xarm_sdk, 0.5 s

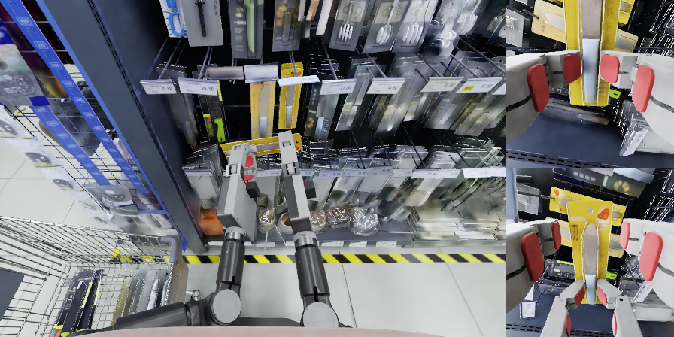R 553 -86 973, 100 3 -4, -4 -23 -97, 89. L 583 33 940, 100 -7 -1, -3 -25 -97, 18. Base. Camera 80 1 1461, 64 2 -77, 1 -100 -2
right.set_servo_cartesian([553.0, -86.2, 972.8, -92.6, -13.2, -87.6])
right.set_gripper_position(711)
left.set_servo_cartesian([582.7, 33.5, 939.8, -90.8, -14.6, -93.9])
left.set_gripper_position(142)
base.move(0.0, 0.0, 0.0)

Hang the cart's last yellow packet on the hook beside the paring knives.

right.set_servo_cartesian([576.5, -62.9, 967.1, -92.4, -12.8, -88.3])
right.set_gripper_position(708)
left.set_servo_cartesian([582.7, 33.4, 939.8, -90.8, -14.6, -93.9])
left.set_gripper_position(135)
base.move(0.0, 0.0, 0.1)
